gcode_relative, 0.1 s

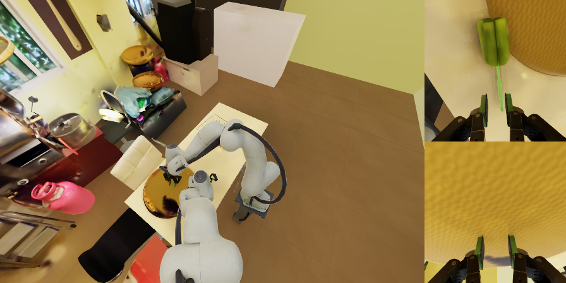R 529 -18 60, -11 41 -90, -96 -29 -2, 38. L 302 -123 107, 8 -16 -98, 97 -20 11, 28. Camera 63 148 1184, 31 -48 -82, -85 -53 0

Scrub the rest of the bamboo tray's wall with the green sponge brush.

T1 G91 G1 X6.3 Y3.8 Z9.1 A0.0 B0.0 C0.0 S37.8
T2 G91 G1 X1.9 Y12.7 Z3.2 A0.3 B0.1 C-1.6 S28.3
